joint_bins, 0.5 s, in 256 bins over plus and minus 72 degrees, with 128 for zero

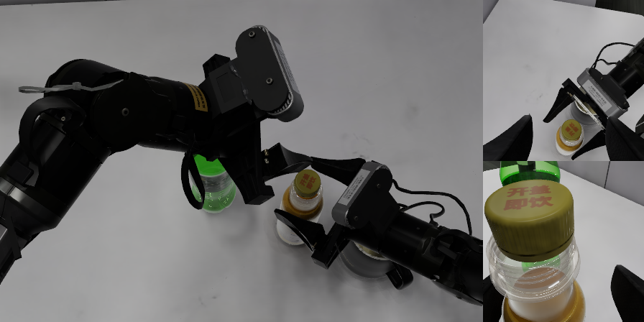R joints 25 99 -28 -37 -49 13, 305 -57 137, 55 77 -33, 81 -58 0, 74. L joints -37 94 -97 -31 63 46, 293 -25 335, 17 -70 -70, -97 -24 1, 55. Camera 21 29 940, 38 -1 -93, -3 -100 0

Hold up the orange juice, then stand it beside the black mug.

127 128 128 127 127 128 204 128 128 128 128 128 128 140
